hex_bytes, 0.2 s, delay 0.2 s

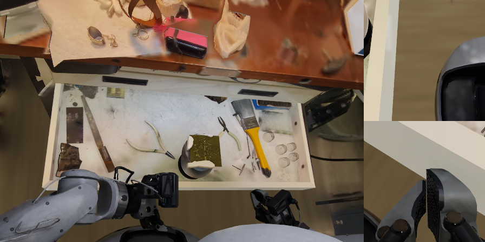R 425 848 91, -52 47 71, 80 0 59, 0. L 165 753 54, 90 44 1, 2 -2 -100, 120. Camera 854, 22 92 33, 97 -24 0

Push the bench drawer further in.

8468718947FC803807FFF800800800800800800005
